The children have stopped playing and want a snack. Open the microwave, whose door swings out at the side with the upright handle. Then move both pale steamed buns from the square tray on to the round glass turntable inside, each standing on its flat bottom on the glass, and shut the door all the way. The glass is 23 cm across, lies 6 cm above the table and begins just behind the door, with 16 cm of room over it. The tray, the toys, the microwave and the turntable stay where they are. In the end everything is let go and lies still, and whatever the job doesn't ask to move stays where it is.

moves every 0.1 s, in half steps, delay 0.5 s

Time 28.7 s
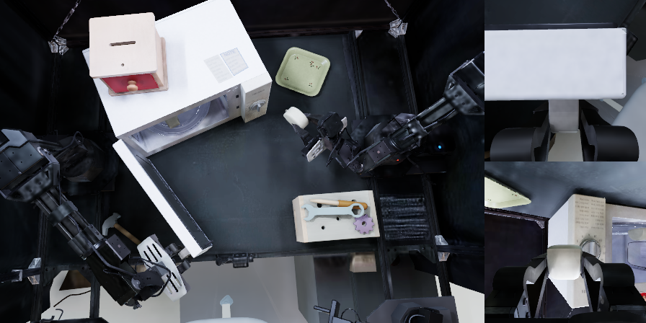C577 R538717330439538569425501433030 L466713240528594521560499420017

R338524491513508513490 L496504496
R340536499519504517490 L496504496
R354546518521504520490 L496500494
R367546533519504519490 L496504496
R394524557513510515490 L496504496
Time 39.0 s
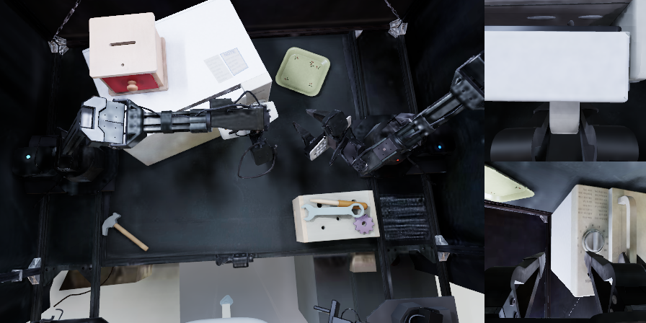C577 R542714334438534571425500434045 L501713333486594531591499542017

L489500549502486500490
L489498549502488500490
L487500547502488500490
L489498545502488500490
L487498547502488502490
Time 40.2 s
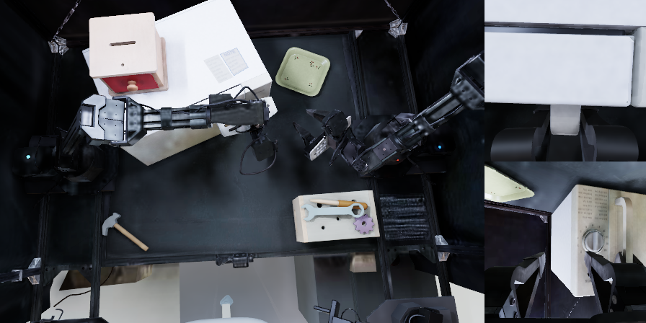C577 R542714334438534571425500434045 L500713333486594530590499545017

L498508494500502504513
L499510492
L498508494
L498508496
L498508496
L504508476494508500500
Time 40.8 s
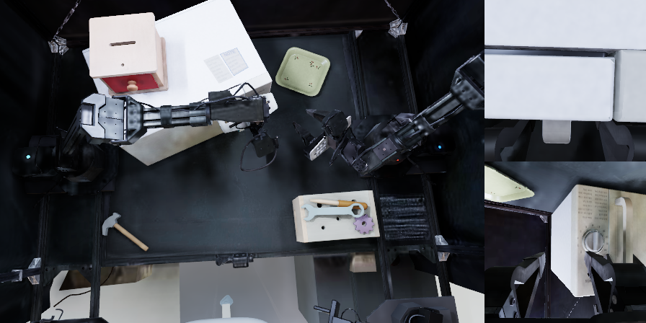C577 R542714334438534571425500434045 L501712336487594532590497544053

L511504457490514497500
L515500435486520495500
L516496421482524495500
L513492427484522493500
L510486441486518493500
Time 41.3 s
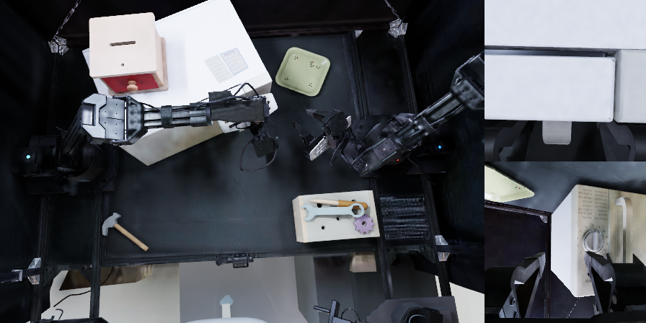C577 R542714334438534571425500434045 L501712335487594531590498543053

L505484464490512495500
L499484482494506496500
L498484494
L498484496
L496486496
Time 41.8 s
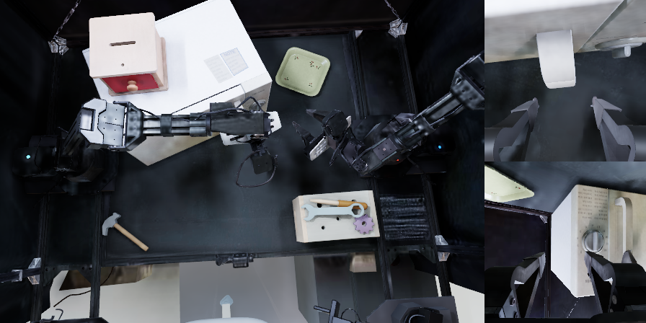C577 R542714334438534571425500434045 L505714322493597523596500529053

L496486496
L496490498
L498494498
hold
hold
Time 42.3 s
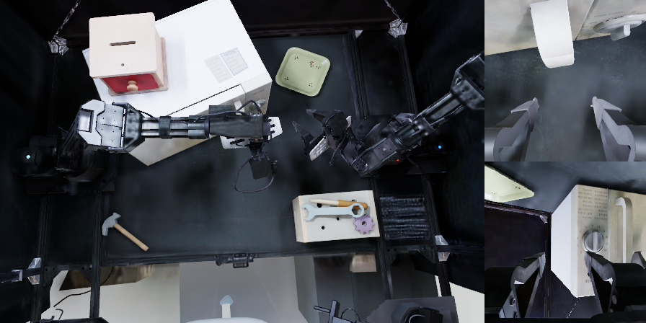C577 R542714334438534571425500434045 L505714320495598521596499527053

hold
hold
hold
hold
hold
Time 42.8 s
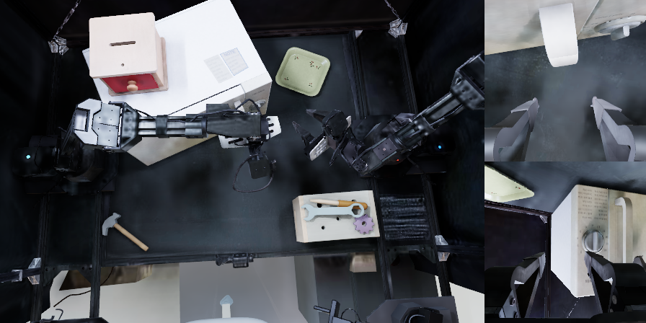C577 R542714334438534571425500434045 L505712320496598520596499527053

hold
hold
hold
hold
hold
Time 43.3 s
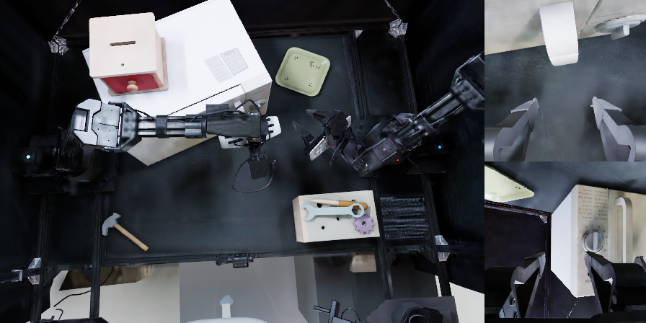C577 R542714334438534571425500434045 L505712320496598520596499527053

hold
hold
hold
hold
hold
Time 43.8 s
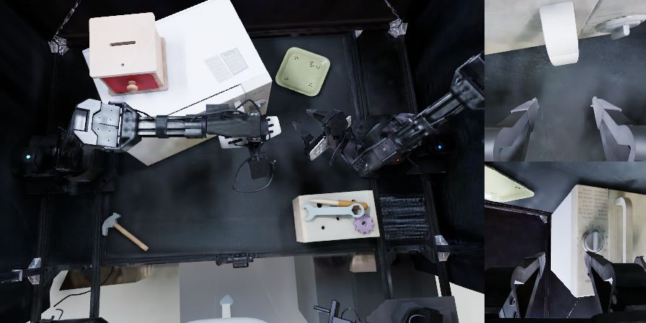C577 R542714334438534571425500434045 L505712320496598520596499527053

done
